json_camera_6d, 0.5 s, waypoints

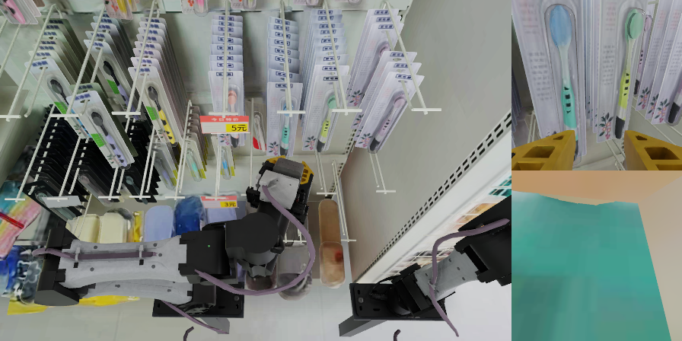R 605 -77 700, 3 -44 90, 100 4 -2, 94. L 63 -9 630, 34 -83 44, 94 28 -20, 31. Camera 1371, -2 -49 -87
{"right": {"position": [0.605, -0.077, 0.700], "rotation": [0.023, -0.897, -0.442, 0.999, 0.035, -0.020], "gripper": 0.094}, "left": {"position": [0.063, -0.009, 0.630], "rotation": [-0.043, -0.487, -0.872, 0.938, 0.280, -0.203], "gripper": 0.031}}

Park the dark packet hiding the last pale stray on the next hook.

{"right": {"position": [0.605, -0.077, 0.700], "rotation": [0.022, -0.897, -0.442, 0.999, 0.034, -0.020], "gripper": 0.094}, "left": {"position": [0.127, -0.019, 0.651], "rotation": [0.002, -0.491, -0.871, 0.973, 0.202, -0.112], "gripper": 0.031}}
